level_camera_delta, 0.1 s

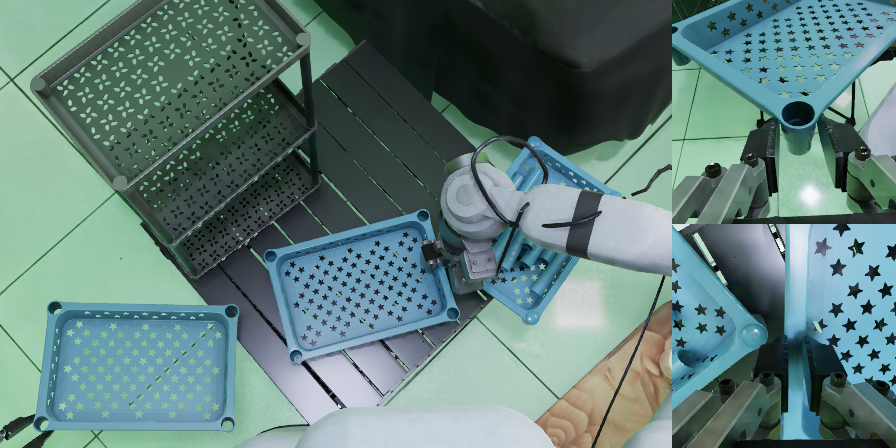R 166 1262 241, -8 100 -5, -96 -9 -26, 12. L -411 1149 -11, 55 64 54, 71 -1 -71, 24. Camera 1340, 0 97 24, 100 0 0

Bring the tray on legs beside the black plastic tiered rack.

R497507497499500500488 L500500500500500500476
